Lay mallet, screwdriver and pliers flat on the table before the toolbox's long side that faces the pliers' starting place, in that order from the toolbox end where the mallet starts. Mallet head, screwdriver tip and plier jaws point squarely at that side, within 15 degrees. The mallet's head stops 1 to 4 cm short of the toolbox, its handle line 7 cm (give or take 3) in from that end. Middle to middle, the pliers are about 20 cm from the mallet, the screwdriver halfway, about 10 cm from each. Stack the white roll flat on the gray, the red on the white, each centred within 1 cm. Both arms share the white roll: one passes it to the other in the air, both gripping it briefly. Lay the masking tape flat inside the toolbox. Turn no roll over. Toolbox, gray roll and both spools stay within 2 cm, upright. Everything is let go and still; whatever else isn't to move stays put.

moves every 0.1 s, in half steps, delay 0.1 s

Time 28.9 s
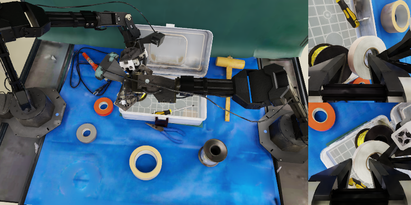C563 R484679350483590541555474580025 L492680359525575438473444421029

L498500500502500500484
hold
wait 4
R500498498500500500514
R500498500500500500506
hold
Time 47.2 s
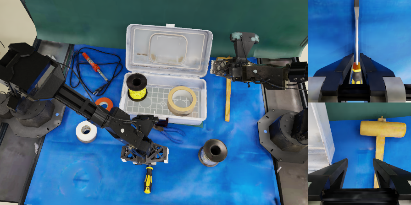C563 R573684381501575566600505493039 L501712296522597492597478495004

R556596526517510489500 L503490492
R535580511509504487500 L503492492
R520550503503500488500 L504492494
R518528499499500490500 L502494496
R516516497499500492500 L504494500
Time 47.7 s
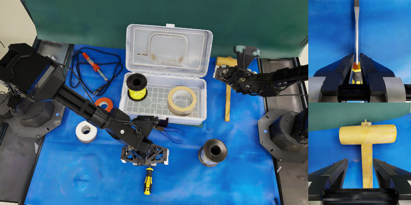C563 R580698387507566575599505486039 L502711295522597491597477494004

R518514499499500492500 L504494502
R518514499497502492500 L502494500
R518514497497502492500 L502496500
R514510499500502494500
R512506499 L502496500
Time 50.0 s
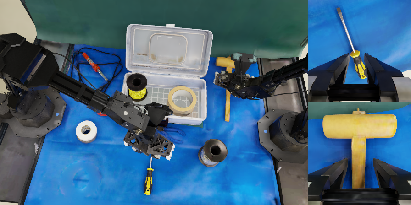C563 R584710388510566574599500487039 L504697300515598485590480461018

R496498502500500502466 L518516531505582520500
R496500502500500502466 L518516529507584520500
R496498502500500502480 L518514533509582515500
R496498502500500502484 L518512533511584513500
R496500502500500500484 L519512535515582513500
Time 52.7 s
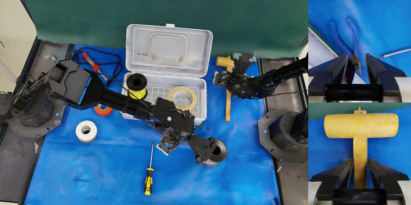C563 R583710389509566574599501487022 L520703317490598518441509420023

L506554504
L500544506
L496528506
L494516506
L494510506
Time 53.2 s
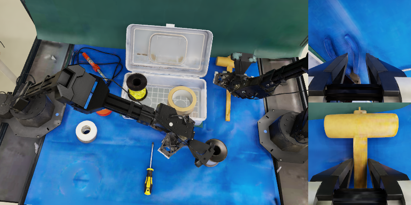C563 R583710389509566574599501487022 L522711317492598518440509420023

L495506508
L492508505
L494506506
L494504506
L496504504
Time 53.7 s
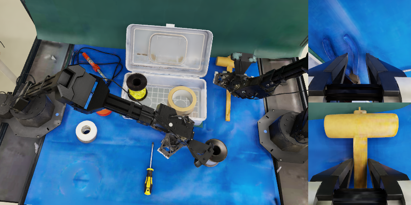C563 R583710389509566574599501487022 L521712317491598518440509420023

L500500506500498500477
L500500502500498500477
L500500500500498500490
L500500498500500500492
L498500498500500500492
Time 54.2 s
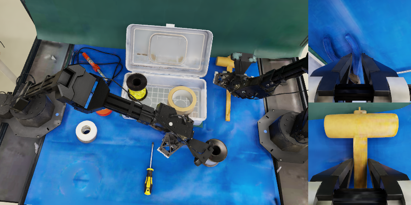C563 R583710389509566574599501487022 L521713318491598518442509419009

L500500500500500500492
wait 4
R500478500 L489484491
R500456498 L481468481
R500412500 L462430471500516500492
R498382502 L451394458500534498492
R493362490500504506490 L427396435498560494492
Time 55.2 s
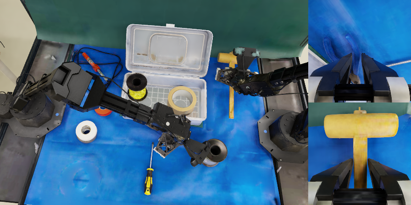C563 R583697389510566574599499489022 L515706316490598519436508423009

R490354479500504506490 L402420425498576494492
R475390432 L392454422498584496492
R460426393 L392470424500586496492
R444464364 L392486428500586496492
R439486356500496500490 L393494430498586496492
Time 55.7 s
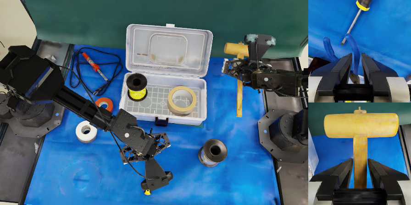C563 R579675372510567574599501486022 L493696300502598520404508474009

R433496357 L390518428498584498492
R430500361500496498490 L391538430498580498492
R420502364500494498490 L424560449500560500492
R416504366 L456570469500542498492
R408504370 L487562491500520498492
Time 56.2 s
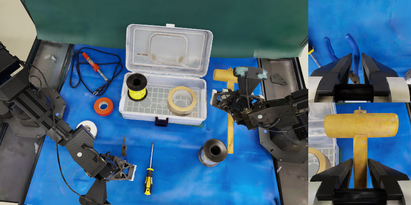C563 R566674344508568573599501489022 L473703287512598514403508524009

R404504373502496498490 L494558498502510502492
R397504379 L496536498
R393504382 L496520500
R385506388502498500490 L496512500
R384510394 L496510498
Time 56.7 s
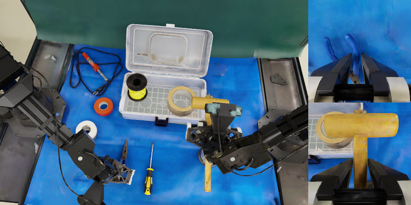C563 R544674318507567573600499491022 L473710287513598513405509528009

R401552413 L496510498
R421594432 L496510500
R453626459 L496506500
R476636480 L498504498
R489612491
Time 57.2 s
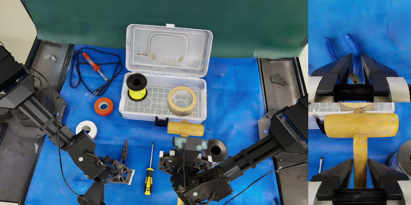C563 R527691303508567574600498491022 L472711287512598514405508529009

R498586496
R500548498
R504524498
R502508500
R502506500
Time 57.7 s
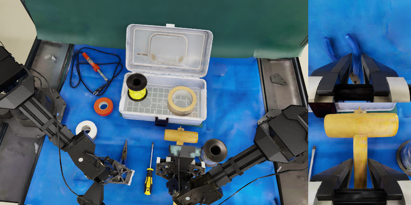C563 R526704302507567574600499491022 L472712287512598514405508530009

R502504498
R502504500
hold
hold
hold
hold
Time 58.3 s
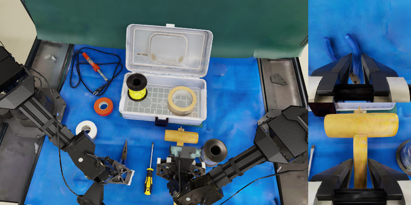C563 R526704302507567574600499491022 L472712287512598514405507530009

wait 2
R502510500 L500498500500500498515
R502520500 L500498500500500498515
R502530498500498500490 L500498498500500500512
R502532498
R502520498 L494476498
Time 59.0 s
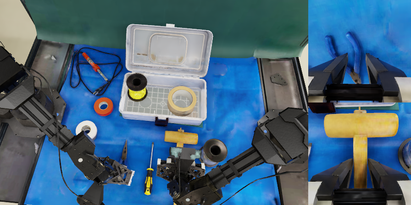C563 R526709302506567574600500492022 L472712287513598514405508531023

R500508500 L494454494
L484428525494480500500
L474416556488464501500
L461438603484438503500
L452466638480422507500
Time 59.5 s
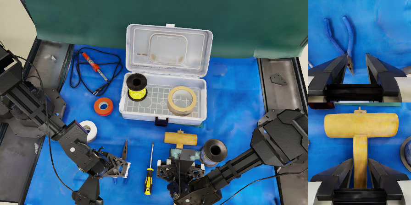C563 R526710302506567574600500492022 L467700294509599512401507513023

L449484646478414506500
L450492640476410504500
L448498634478410500509
L448502636478410498509
L446504636480416495511
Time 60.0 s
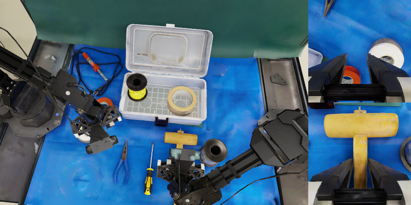C563 R527710302506567574600499492022 L457696325505600498415503448031

L446506638481420493507
L454506610486444495506
L464506581490462499500
L477508540494482500500
L487508515496492502500
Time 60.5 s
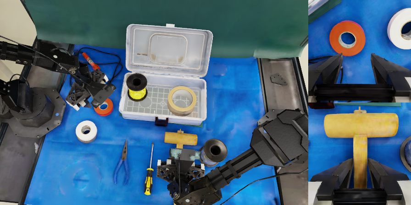C563 R527710302506567574600499492022 L450696347511599492442500419040

L494508502
L494508500
L494508500
L494508500
L494508502
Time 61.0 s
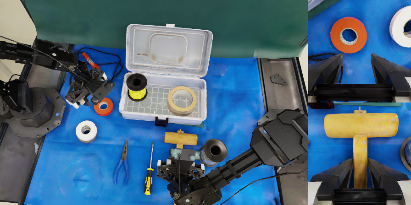C563 R527710302506567574600499492022 L449696348512599492443500418040

L496506500
L500502500
L500500500
hold
hold
R500500500500500498516 L507518489
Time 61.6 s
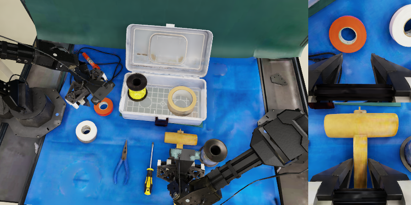C563 R527710302506567574600499492022 L448697348511599491443499418040

R500500498500500500516 L516534479
R500500500500500500513 L518552473
L520558474
R499486482 L513554483
R497472466 L509544489
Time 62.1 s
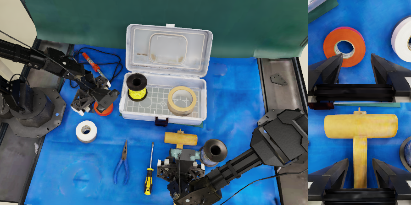C563 R527709302507566574600499492037 L452707344510599491444499417040

R494440446496498500500 L504524494
R493416434492496501500 L500510494
R508380449480488503500 L500502496
R522348470468484504500 L498502494
R561352487458478505500 L498502496
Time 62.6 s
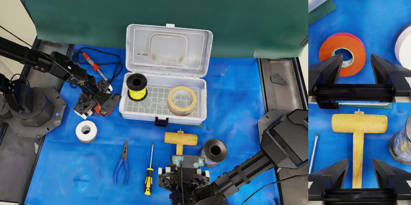C563 R527695292504571571600497497037 L452710344511599491444499417040

R600372491452476504500 L498500496
R630410488450472500505 L500500496502502500469
R645436487450472498505 L500500498500502500469
R653464487454474495507 L502500500500500500481
R654480489457476493505 L500502502500500500486
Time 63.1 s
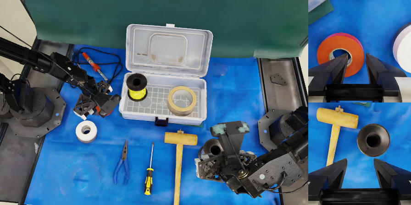C563 R551671291493590542599500516043 L452710343510599491443499418023

R626492489471482494506 L500500500500500500486
R596500491482488495500 L500500502500500500486
R552506494490494497500
R522506494496498496500
R506506496
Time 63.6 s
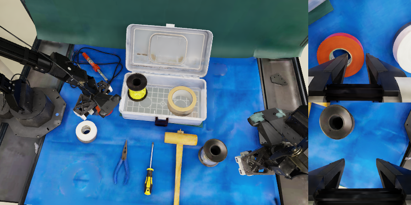C563 R573668290492596525596501526049 L452710343510599491443499418023

R502506496
R502506496
R502506496
R500504496
R500506498
R498504498
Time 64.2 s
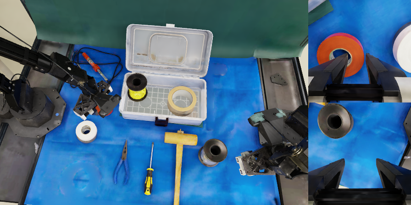C563 R574669290493597525597500526049 L452710343510599491443499418023

hold
hold
hold
L498478498
L496454496
L470426478500500500490
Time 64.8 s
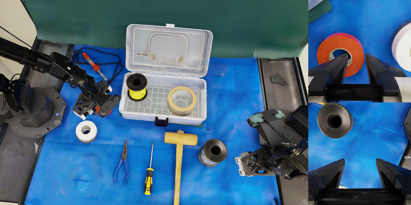C563 R573669289493597525597500526049 L451708343509599491443498418023

L451408461500500500490
L447422456
L449442462500504504490
L470470478
L485488489
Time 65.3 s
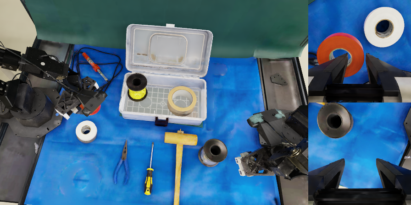C563 R573669289493597525597500526049 L441693336508599491443497418023

L498494494
L498498496
L500498496
L500498496
L502498496
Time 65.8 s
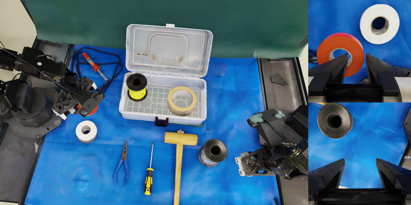C563 R573669289493597525597500526049 L441693336507599491443497418023

hold
hold
hold
hold
L501502482
L501502466
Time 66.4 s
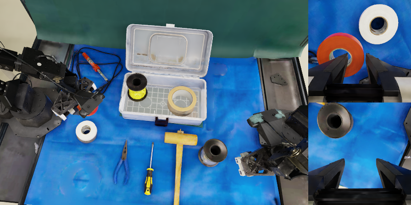C563 R573669289493597525597500526049 L441693335507599491444497417023

L498508440
L497512426
L494518424
L495522428
L496530450
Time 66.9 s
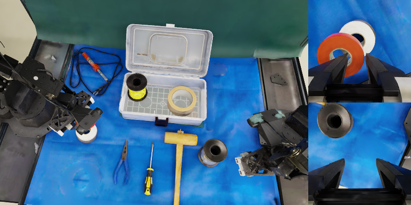C563 R573669289493597525597500526049 L441695322508599491444497417023

L498534470
L499528490
L498520498
L498512502
L498508502
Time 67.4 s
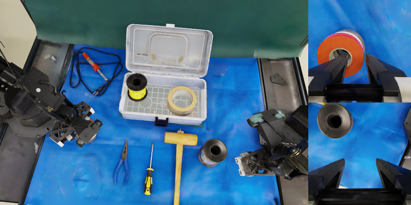C563 R573669289493597525597500526049 L441699316508599491443497418023

L498504502
L496504504
L496504502
L496506504
L498504502
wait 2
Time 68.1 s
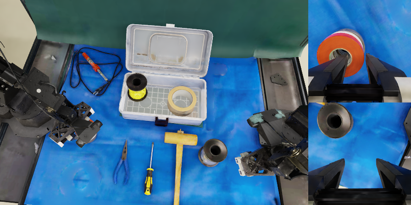C563 R573669289493597525597500526049 L440700316508599491443497418023

hold
L498500500500498500514
L498500500500500500511
L500498500500500500508
hold
L498476504
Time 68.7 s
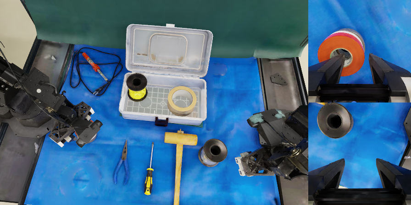C563 R573669289493597525597500526049 L440700316508599491444497417033

L498454504
L504422532498496496500
L512400559497494492500
L518392587495486486500
L519394599495484484500
